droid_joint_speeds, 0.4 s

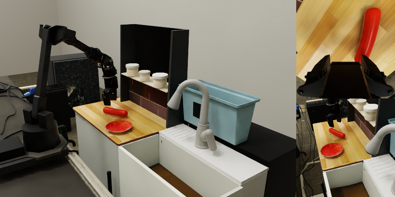R joints 26 18 12 2 58 77, 314 152 48, 6 -1 -100, -77 -64 -4, 56. Camera -154 -830 427, 52 79 -33, 83 -56 -1

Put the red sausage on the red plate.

[-0.16, -0.09, 0.08, 0.03, 0.08, 0.04, 0.00]
